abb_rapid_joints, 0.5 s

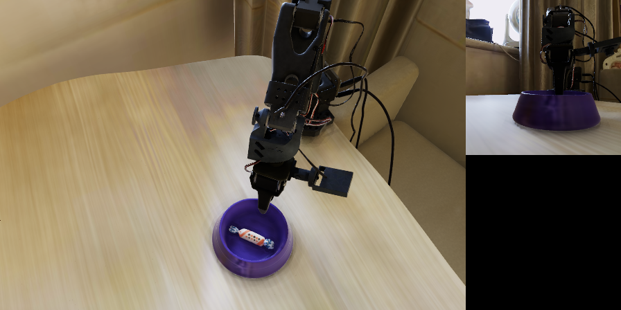R joints -49 -13 46 44 -4, 123 143 28, 13 17 -98, -73 -65 -21, 19. Camera 274 359 553, -22 -50 -83, -91 41 0
MoveAbsJ [-48.9,-13.2,46.2,44.2,-4.2], vmax, fine, tool0;
g_MoveTo 19.1;

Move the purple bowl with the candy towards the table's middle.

MoveAbsJ [-48.6,-12.5,42.9,46.7,-3.9], vmax, fine, tool0;
g_MoveTo 0.0;
